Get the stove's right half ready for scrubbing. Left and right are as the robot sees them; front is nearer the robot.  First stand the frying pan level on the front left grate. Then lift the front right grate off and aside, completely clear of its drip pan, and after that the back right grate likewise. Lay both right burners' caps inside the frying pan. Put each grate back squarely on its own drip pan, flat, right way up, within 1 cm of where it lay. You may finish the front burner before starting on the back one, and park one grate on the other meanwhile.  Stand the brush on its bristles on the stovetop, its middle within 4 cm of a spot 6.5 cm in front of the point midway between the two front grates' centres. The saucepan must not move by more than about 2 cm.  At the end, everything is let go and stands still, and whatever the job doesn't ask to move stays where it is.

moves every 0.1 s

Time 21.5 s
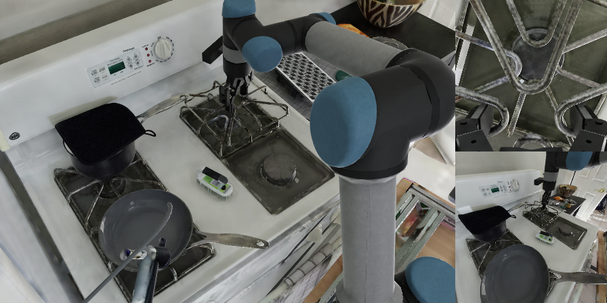C549 R508707473500600499554500584065

R481528524
R489529513
R494528506
R497521503
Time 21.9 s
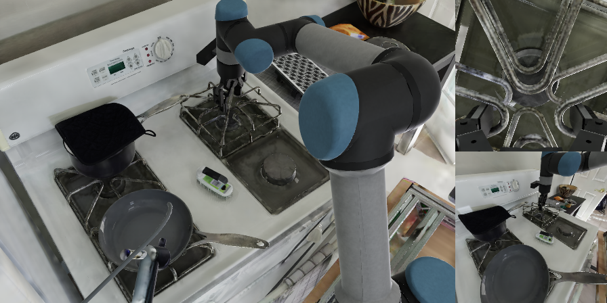C549 R505713477500600499554500584065

R498514501
R499510500
R499506500
R499505500
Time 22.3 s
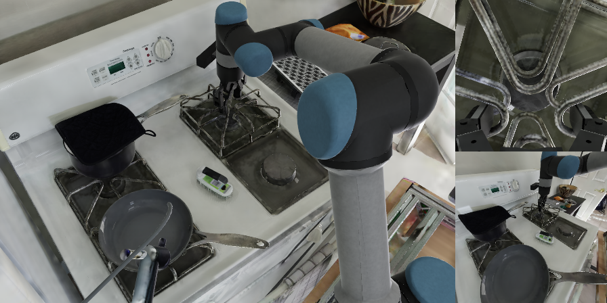C549 R505715477500600499554500584065

R499504500
R499504500
R499503500
hold
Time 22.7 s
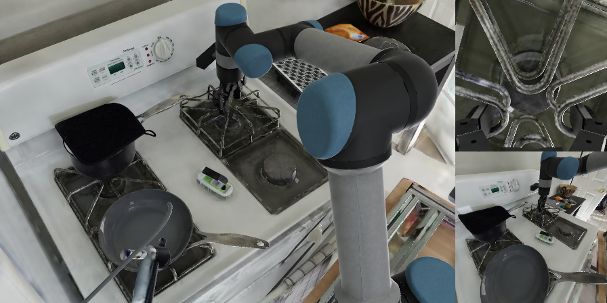C549 R505716477500600499554500584065

hold
hold
R500500500500501500514
R501501500500501500505
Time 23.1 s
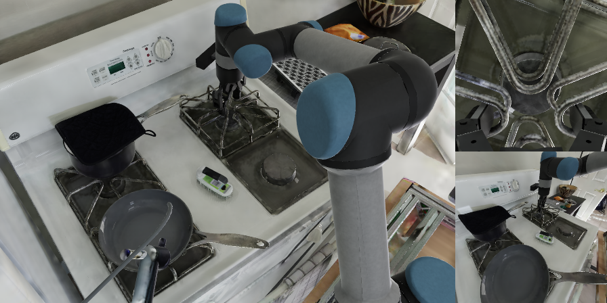C549 R505716477500600499555500584065

R501502500500500500505
R501503500500500500505
R501503500500500500505
R501503500
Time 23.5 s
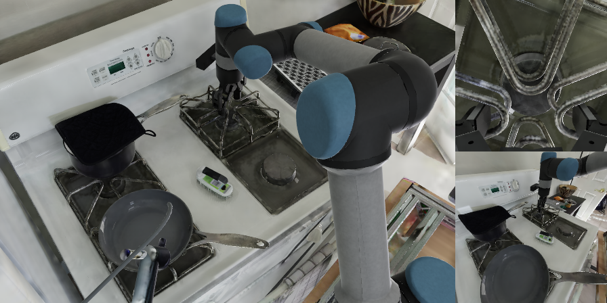C549 R505717477500600500555500584070

R501503500
R501502500
hold
hold
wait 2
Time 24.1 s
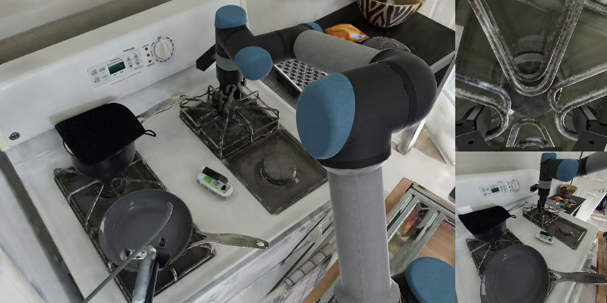C549 R505717477500600500555500584070

R501490500500500500515
R501479500500500500515
R506469493500500500515
R511459487501500500515
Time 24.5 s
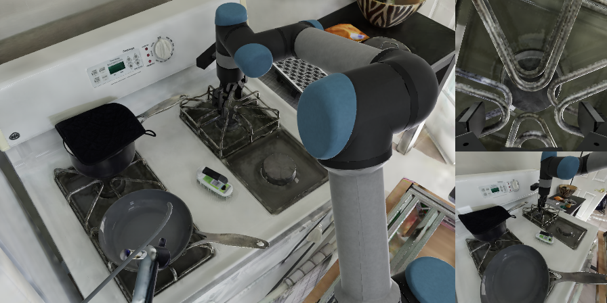C549 R505714476500600499555501584082

R524464470501499500506
R536472455
R549482439
R558490427
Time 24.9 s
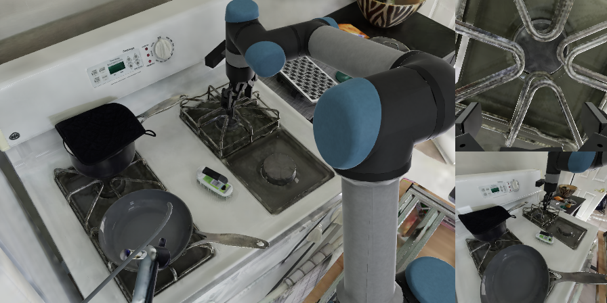C549 R513708467501600499554500584085

R564494420
R567496416
R566498417501499501500
R564499420
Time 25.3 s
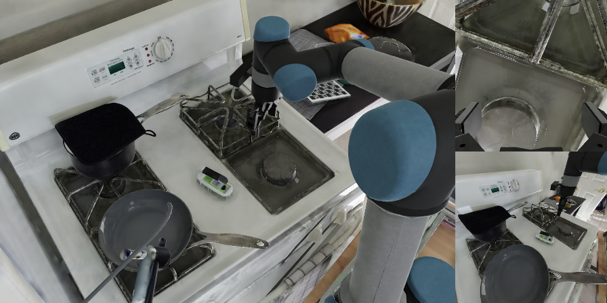C549 R527707450501600499554500584085

R556505429
R550511437
R538520452
R528526464
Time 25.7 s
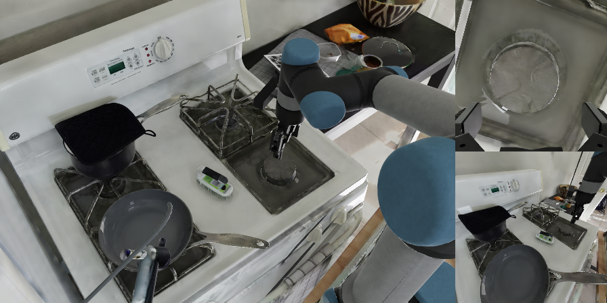C549 R542710432500600499554500584085

R517526477
R509524487
R504516493
R502509497
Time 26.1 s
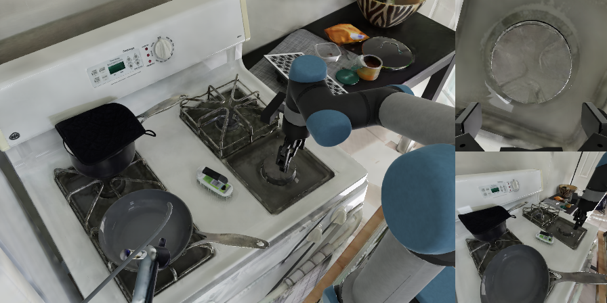C549 R545716428500600500554500584085

R501505499
hold
hold
hold
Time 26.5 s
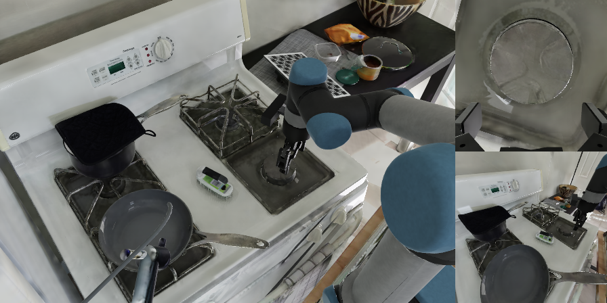C549 R545717428500600500554500584085

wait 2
R499508501
R499518501
R499525501
R499530501
R499528501
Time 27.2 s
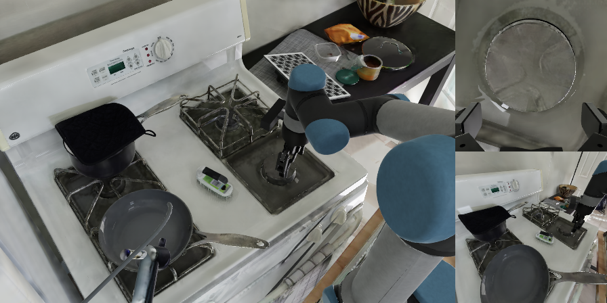C549 R545722428500600500554500584085

R498526501
R497519501
R496514501
R497508501
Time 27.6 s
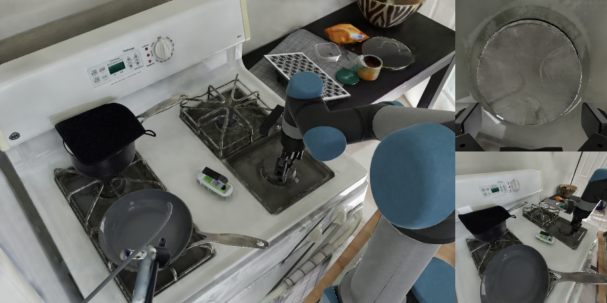C549 R544727429500600500554500584085

R497505500
R498502500
R498501499
hold
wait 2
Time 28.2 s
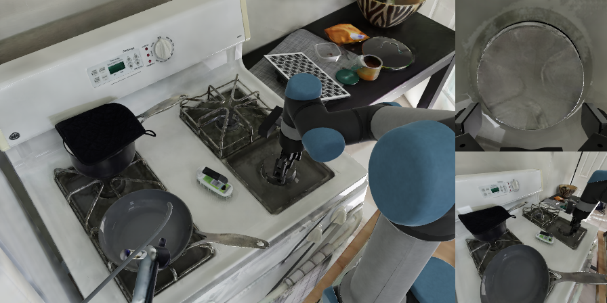C549 R544728429500600500554500584085

hold
hold
R500499500500499500482
R501498500500499500482
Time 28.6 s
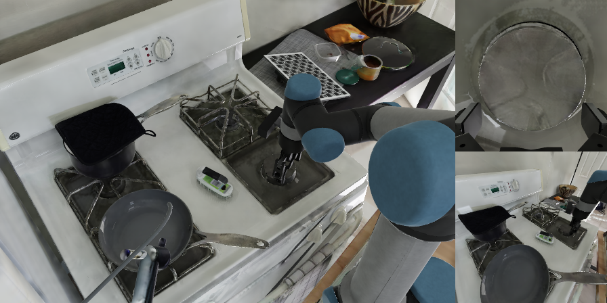C549 R544728428500600500553500585085

R501498501500499500482
R501497501
R501498500500500500489
R501497500500500500489
R501497501500500500489
R501497501
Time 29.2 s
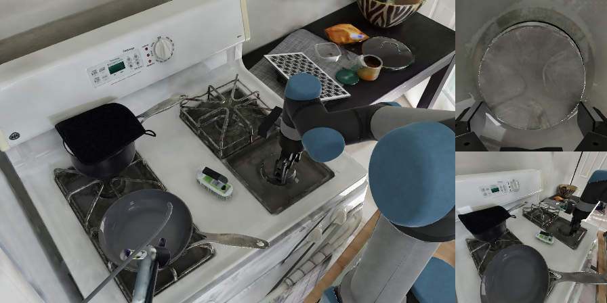C549 R544728428500600500553500585078

R501497501
R501497501
R501497501
R500497502
R500498502
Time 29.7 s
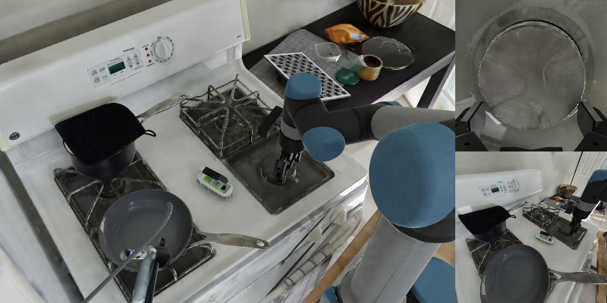C549 R544728428500600500553500585078

hold
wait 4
R500490499
R500479499
R499458499
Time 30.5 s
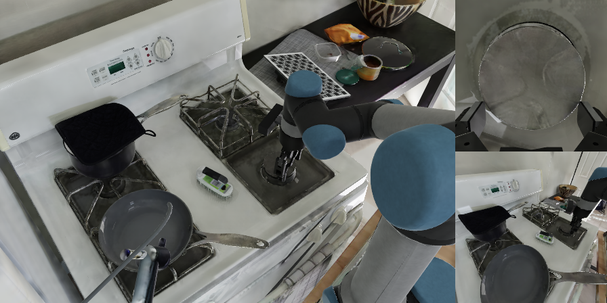C549 R544725429500600500553500585077

R498439498
R487431491500498500490
R476429484500495500490
R455443470500490500490
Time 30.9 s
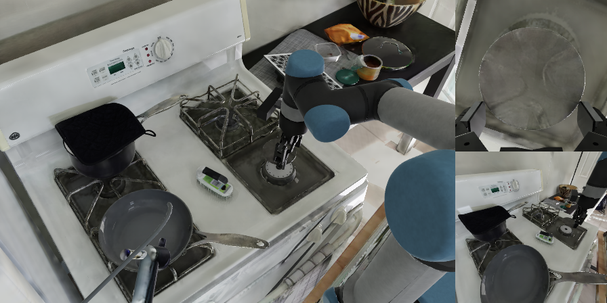C549 R541710427500600500552500586077

R438458459500485500490
R423474450500482500490
R413485443500480500490
R407492440500479499490
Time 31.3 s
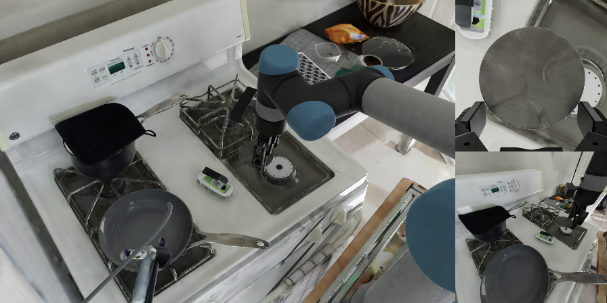C549 R527702418499600500541500591077

R404496437500478499490
R403499436500478499490
R403500436500478499490
R403501435499478500490
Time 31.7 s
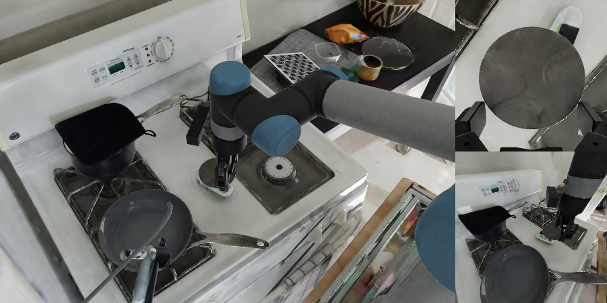C549 R504701404500600501524499597077

R403501435499478500490
R404501436499478500490
R405502437499478499490
R412507441500479499490
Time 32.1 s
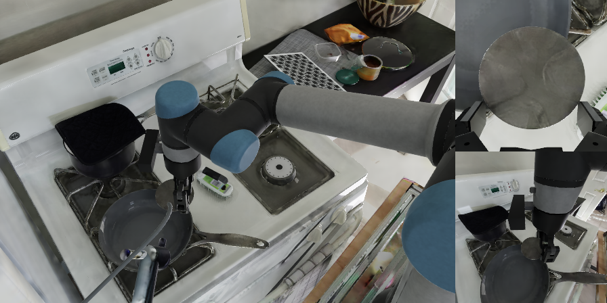C549 R481700389499600500506500600077

R419512446500479499490
R436526456500484499490
R451539466500489499490
R468546477500493500490
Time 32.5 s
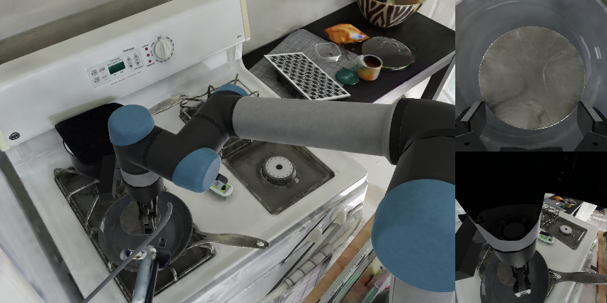C549 R462705376500600500490500599077

R481549486500496500490
R490543492
R495537495
R498526497
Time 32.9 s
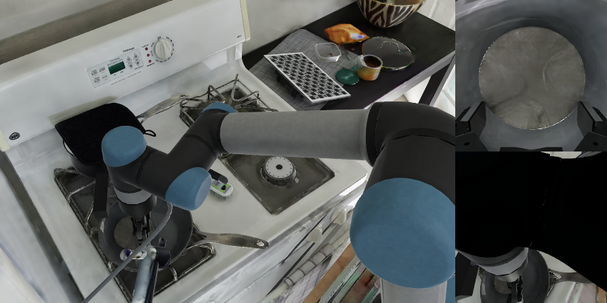C549 R458714374499600501488499599077

R500518497
R500512497
R501508497
R501506497
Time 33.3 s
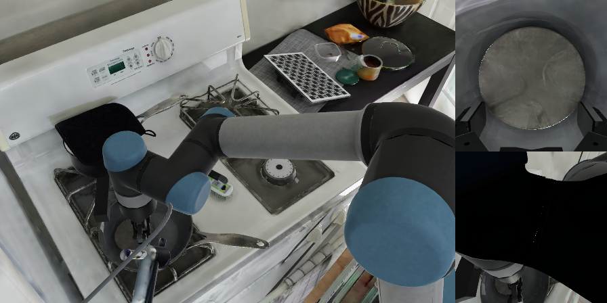C549 R458717374499600501487499599077

R501505498
R501505498
R500503498
R500502499
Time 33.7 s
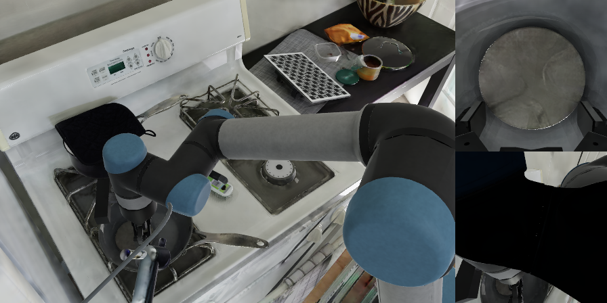C549 R458718373500600500487500599077

hold
hold
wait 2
R500500500500500500514
R500500500500500500508
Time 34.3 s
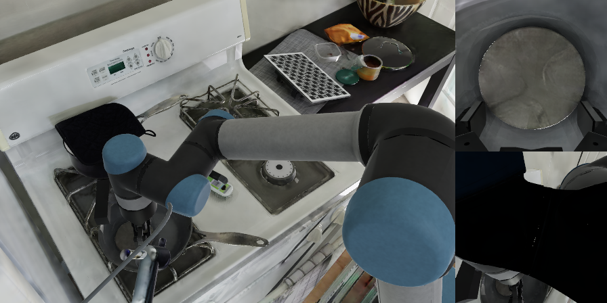C549 R458718373500600500487500599077

R500488500500500500508
R500477500500500500508
R503460505500501500506
R506444509
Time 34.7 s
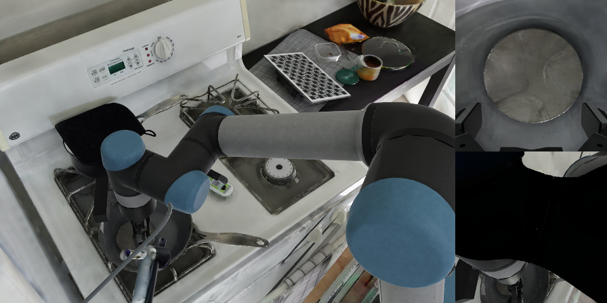C549 R458715373500600500487500599085

R517446527500505500500
R528453542500509500500
R541466563500514501500
R552477578500517501500
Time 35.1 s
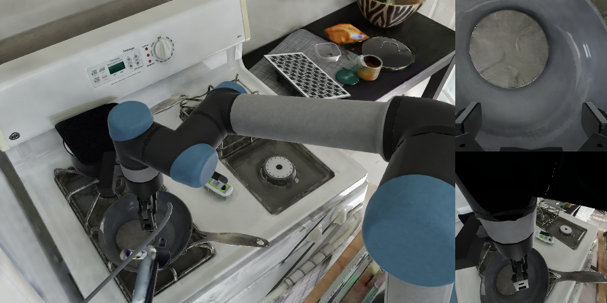C549 R464704382501600500494500600085

R559485589501519501500
R564490595501520500500
R564493599501521500500
R563494601500521500500
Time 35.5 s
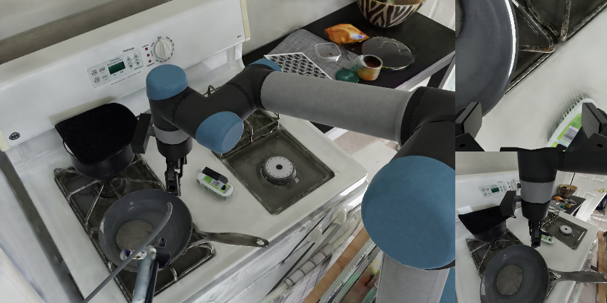C549 R478702404500600500510500599085

R560495604500521500500
R557495606500521500500
R551496609500521500500
R547497612500521500500
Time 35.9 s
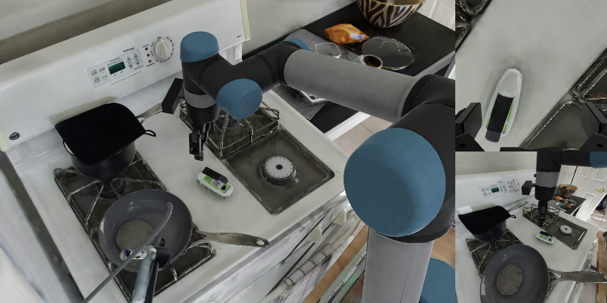C549 R491701430500600499527500596085

R541498610501521500500
R536499609501520500500
R531499600501518500500
R527500592500517500500
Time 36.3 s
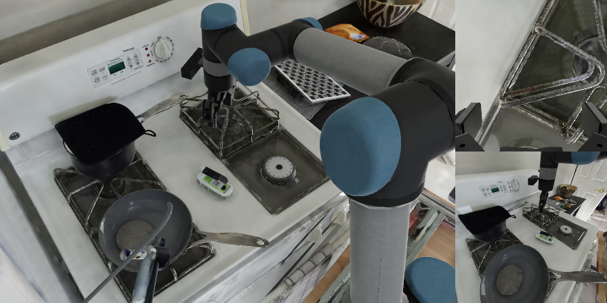C549 R499701455500600500543500590085

R522500578500514500500
R519500567500512500500
R514499551500509500500
R511499539500507500500
